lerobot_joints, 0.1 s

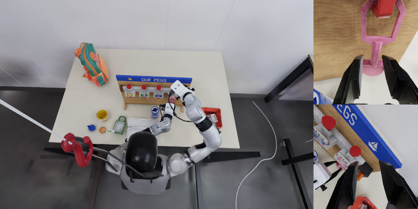R joints -131 -78 77 0 73 67 20, 372 -153 327, 79 24 -57, 56 -66 50, 30. L joints -63 -12 -44 29 -40 20 55, 393 -123 115, 94 -19 -27, -20 -98 1, 27. Camera -107 -45 1069, 46 1 -89, 4 -100 1
{"right_j1.pos": -130.9, "right_j2.pos": -78.3, "right_j3.pos": 77.1, "right_j4.pos": 0.1, "right_j5.pos": 72.8, "right_j6.pos": 66.6, "right_j7.pos": 19.9, "right_grip.pos": 37, "left_j1.pos": -62.5, "left_j2.pos": -11.5, "left_j3.pos": -43.6, "left_j4.pos": 28.9, "left_j5.pos": -40.5, "left_j6.pos": 20.3, "left_j7.pos": 55.1, "left_grip.pos": 33}

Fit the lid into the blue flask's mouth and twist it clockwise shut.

{"right_j1.pos": -130.9, "right_j2.pos": -88.1, "right_j3.pos": 78.4, "right_j4.pos": -4.5, "right_j5.pos": 68.1, "right_j6.pos": 61.1, "right_j7.pos": 31.0, "right_grip.pos": 87, "left_j1.pos": -59.6, "left_j2.pos": -9.6, "left_j3.pos": -44.5, "left_j4.pos": 15.8, "left_j5.pos": -42.4, "left_j6.pos": 27.7, "left_j7.pos": 61.5, "left_grip.pos": 33}
